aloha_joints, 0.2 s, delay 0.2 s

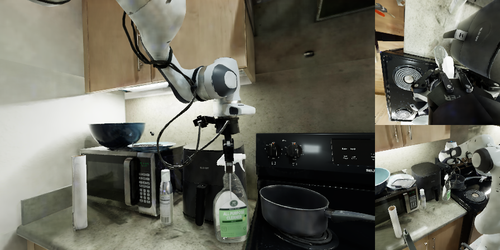R joints -29 15 12 -105 -2 123 65, 610 -188 244, 5 0 -100, 98 18 5, 33. Camera 6 -292 391, 93 38 0, 38 -92 -3
[-0.498, 0.262, 0.207, -1.835, -0.037, 2.154, 1.126, 0.37]

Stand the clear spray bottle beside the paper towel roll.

[-0.502, 0.228, 0.209, -1.819, -0.020, 2.117, 1.121, 0.00]
